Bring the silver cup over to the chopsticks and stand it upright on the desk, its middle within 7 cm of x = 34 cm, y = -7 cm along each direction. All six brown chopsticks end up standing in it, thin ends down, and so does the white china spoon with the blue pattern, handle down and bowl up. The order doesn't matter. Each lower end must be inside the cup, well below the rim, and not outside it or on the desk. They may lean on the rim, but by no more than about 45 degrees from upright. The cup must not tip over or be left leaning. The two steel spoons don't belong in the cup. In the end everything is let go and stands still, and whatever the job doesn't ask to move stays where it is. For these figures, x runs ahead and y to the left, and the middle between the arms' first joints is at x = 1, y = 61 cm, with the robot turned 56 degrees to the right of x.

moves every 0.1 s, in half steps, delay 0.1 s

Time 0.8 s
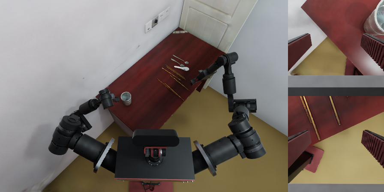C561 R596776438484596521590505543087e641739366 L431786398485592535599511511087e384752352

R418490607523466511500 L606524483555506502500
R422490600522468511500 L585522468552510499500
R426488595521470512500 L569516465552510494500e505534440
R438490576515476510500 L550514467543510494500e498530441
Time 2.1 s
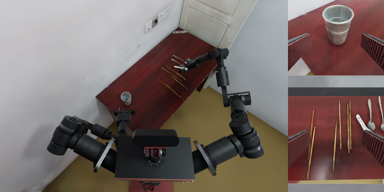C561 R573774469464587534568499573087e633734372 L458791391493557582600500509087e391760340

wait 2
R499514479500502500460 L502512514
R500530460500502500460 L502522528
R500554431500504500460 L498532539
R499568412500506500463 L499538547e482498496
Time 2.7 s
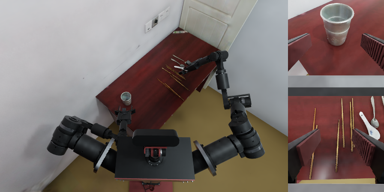C561 R573777464464586535570500572049e634738369 L458794394493557582600500509087e390760340

R500576404499506497482 L498538550e482498496
R499574406499506497494 L495536547
R500574404500504500500 L495532542
R499576402500506500500 L494530539
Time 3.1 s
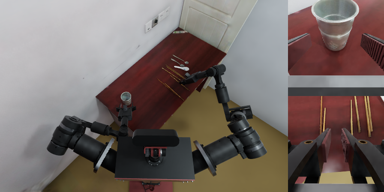C561 R572794442466587537573500568019e640753350 L458803405493557582600500509087e386759341

R499576415500506500500 L496526540
R498572428500504500500 L495526542
R500562451 L495524538
R501552471 L495522533e496500498
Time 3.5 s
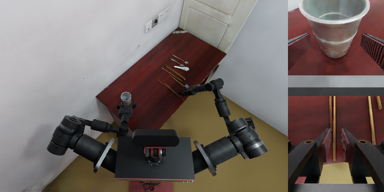C561 R572806429467587538576500565019e643761336 L458807412493557582600500509087e384757342

R502542487 L497512516e501504494
R499538493 L498504504
R500522496
R501508498
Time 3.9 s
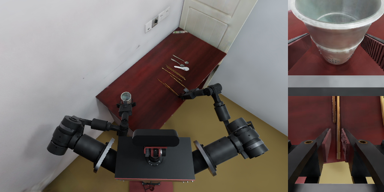C561 R572814426467587538576500565019e643763330 L456810416492557582600500510087e383757342

hold
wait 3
R502500501 L500500500500500500460
R504500502 L500500500500500500460
R505500503501502498500 L500500500500500500460
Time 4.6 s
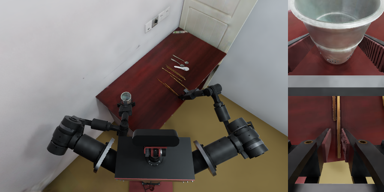C561 R572814426467587538576500566019e643763329 L456810416492557582600500509077e383757342

R504500500 L500500500500500500460
R504500502 L500500500500500500460
R502502501 L499500502500500500460
R502504501
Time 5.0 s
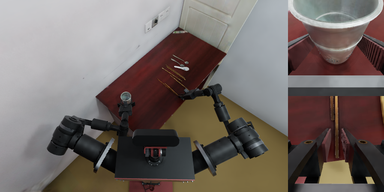C561 R573815427468587538576499565019e643763329 L456810415492557582600500509076e383757342

R500504500
R500506500
R501506498e510494503
R501506498e512494504
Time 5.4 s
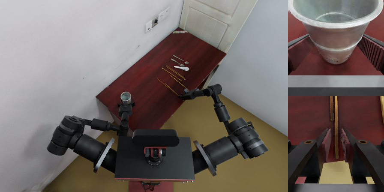C561 R572815427468586539576499565019e644763329 L456810415492557582600500509076e383757342

R502506501
R500506500
R500504500
R500504500
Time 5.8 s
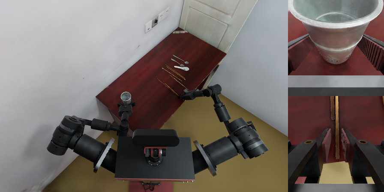C561 R572816427468586539576499565019e645763329 L457810415492557582600500509076e383757342

R501506498
R501506498
R500506500
R500506500
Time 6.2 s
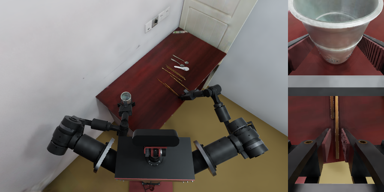C561 R573817427468587539576499565019e645763329 L457810415492557582600500509076e383757342

R500506500
R500504500e510494503
R501504498e510494503
R501506498
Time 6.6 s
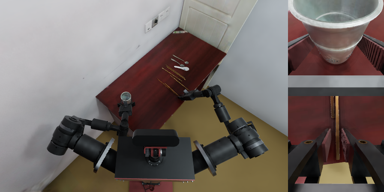C561 R572818427468586539576499565019e645762329 L457810415492557582600500509076e383757342

R500506500
R500500500
R500500500
hold
R501500498
R503498499
hold
R501500498500500500480 L506490505
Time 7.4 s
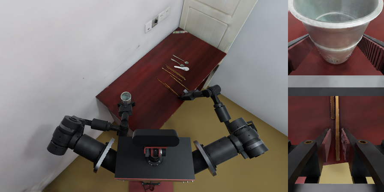C561 R572818427468586539576499565019e646762329 L457810415492557582600500509076e384757343

R501500498499500502480 L514480512
R503500499499500502489 L535472528500506500490
R502500501500500500495 L551470541500512500490
R500484500500498496495 L573480560501522498490
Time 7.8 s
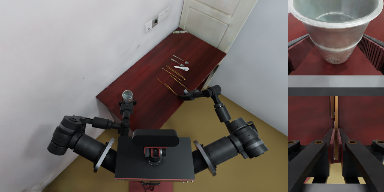C561 R572818427467586539576500565004e646762330 L463805420496558582600501505076e386755347

R500464500502498492495 L590490575501530498490
R500428504503496479495 L591494583503532499490
R498396508505494471495 L594494582501532498490
R497372519510484456495 L594496582500532500490
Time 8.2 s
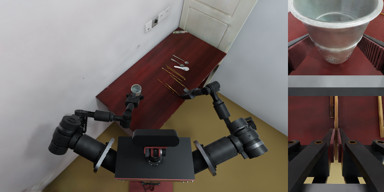C561 R573806427479590538574489566004e642756342 L483805435516558580598500481076e389749356

R500366522512478444495e442408654 L594494584502532501490
R494366530515474438495e428392650 L594494584503532499490
R494372535516470436495 L594494582501532498490
R489384532515466438495 L587494576500528500490
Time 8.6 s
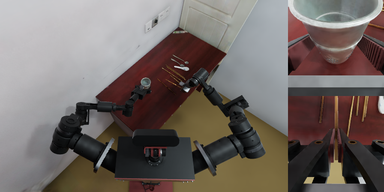C561 R574784430507590544553459574004e632742365 L501805449532557575592500460076e393743364

R484392532514466440495 L581492571501526498490e543472530
R478402531515464443495 L565492554501522498490e537482520
R472408531514462444495 L548496539501514498490
R463418526514462444495 L523498520
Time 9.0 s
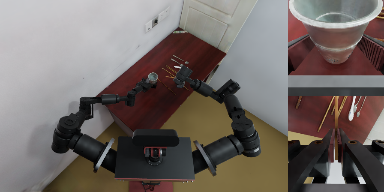C561 R572763437531575558509437577005e617724379 L515804462545557569583500445076e399737370

R452422525514460444495 L510498507
R437430525511458445495e437432516 L500500500
R426436524510458444495e435436510
R410442525505456445495
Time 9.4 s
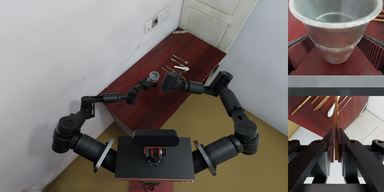C561 R560746443539552576453440565005e603709383 L517804464546557568583500444076e401736371

R398450526502458445495
R388460527497456447495
R386468528493456450495
R387474536487454454495
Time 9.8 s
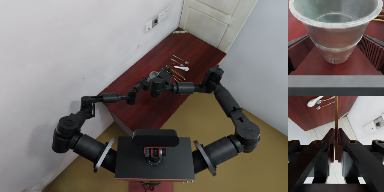C561 R541738449532540586419464547005e591700383 L517804464546557568583500444076e401736371

R391480540480454455495
R408486546475454461495
R421492548471454468495
R447494536477466480495
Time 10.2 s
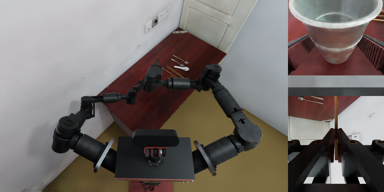C561 R519735457514546587401500516005e585691382 L517804464546557568583500444076e401736371

R469496527484480488495
R485502513492490494495
R496502503
hold
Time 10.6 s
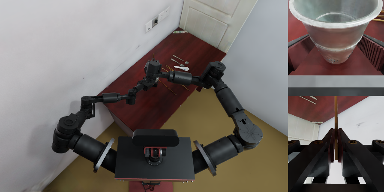C561 R513734462507553584401510502005e586687383 L517804464546557568583500444076e401736371

hold
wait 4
R497518501
R495532502497500496495
R494554504496500494495
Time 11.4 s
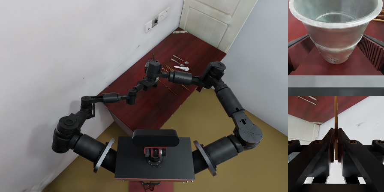C561 R513736462507553584401510503005e586688383 L517804464546557568583500444076e401736371

R492568503496500494495
R492576503495500493495
R489580504495500493495
R489580504495500493495
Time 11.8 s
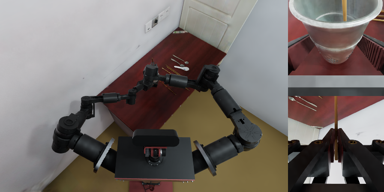C561 R511751463510556582401515502005e581694380 L517804464546557568583500444076e401736371

R490580502495500491495
R493564501496500494495
R494550499496500496495
R497530501497500496515
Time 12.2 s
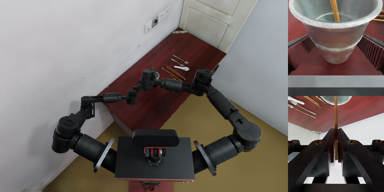C561 R510764464513558581402519502005e577699377 L517804464546557568583500444076e401736371

R498516499500500500515
R498506499500500500514
R500502500500500500505
hold
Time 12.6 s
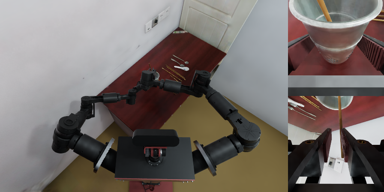C561 R510766464513558580402520502018e576701376 L517804464546557568583500444076e401736371

hold
hold
hold
R503492486498506504500
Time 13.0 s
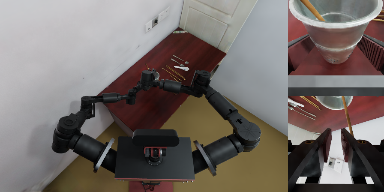C561 R510766464513558580402520502018e575701376 L517804464546557568583500444076e401736371

R506486474497512510500
R514480449495526524500
R523472431491538536500
R536494444489544541500
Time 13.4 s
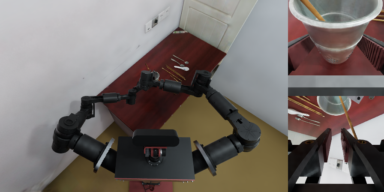C561 R512764456517562576402507516018e576701377 L517804464546557568583500444076e401736371

R546520465487548545500
R554540477487550545500
R563548486487552545500
R560550487487550545500
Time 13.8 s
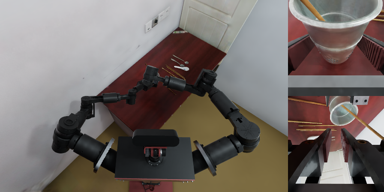C561 R521767449520574564417478551018e583704379 L517804464546557568583500444076e401736371

R561550490487550545500
R562552488488552547500
R563552489488552547500
R563550491487548545500
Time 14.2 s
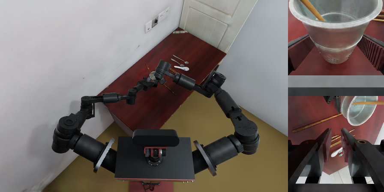C561 R533778446513585550454460579018e597713381 L517804464546557568583500444076e401736371

R563550491487550545500
R563550489489550546500e595570475
R562552488488550547500e600574465
R560556487486552547500
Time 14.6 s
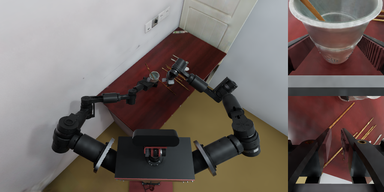C561 R546789443497592539507461592018e619727377 L517804464546557568583500444076e401736371

R559558489487552545500
R549566491489550546500
R542574492489550546500
R530582493488548543500
